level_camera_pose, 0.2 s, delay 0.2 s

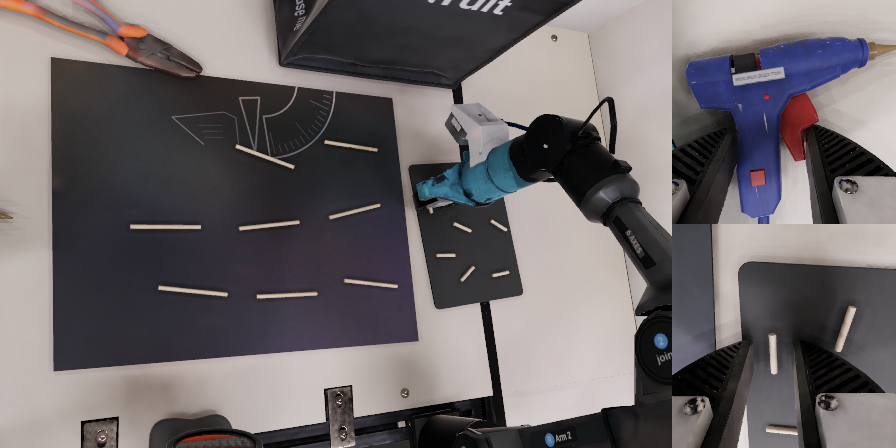R 491 704 218, 0 100 -2, 97 1 24, 25. L -127 701 102, 10 95 29, 96 0 -29, 45. Camera 720, 42 88 21, 90 -43 0
R623676305500600498597501524025 L468675276510595529596500471045

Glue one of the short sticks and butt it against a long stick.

R623677304500600497597501524024 L469668276510595530596499470000
